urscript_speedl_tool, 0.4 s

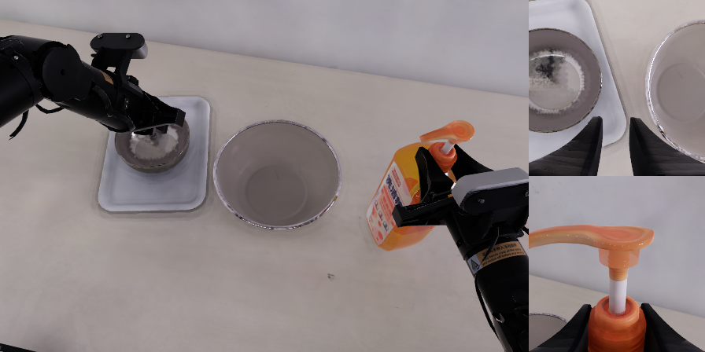R 216 462 296, -20 10 98, 98 1 20, 34. L -162 524 394, 30 89 35, 93 -20 -30, 21. Camera 730, 0 87 50, 100 0 0

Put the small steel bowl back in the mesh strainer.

speedl(in_tool([0.000, 0.000, 0.000, 0.00, 0.00, 0.00]), a=5) # right
rq_move(255) # right
speedl(in_tool([-0.007, -0.143, 0.042, 0.24, -0.17, -0.34]), a=5) # left
rq_move(187) # left
